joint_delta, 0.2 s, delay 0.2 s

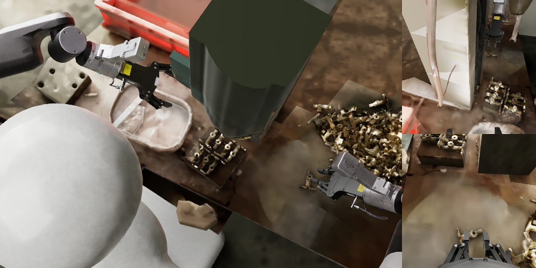R joints -74 119 31 -67 65 -32 66, 396 -332 60, -2 70 -71, 100 4 1, 22. L joints -24 66 35 -122 -47 34 -33, 362 83 150, 29 -77 -57, -94 -35 -1, 68. Camera 84 -183 1167, 21 14 -97, 54 -84 0

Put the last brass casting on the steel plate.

R459539513550514467529499 L500500500500500500500501
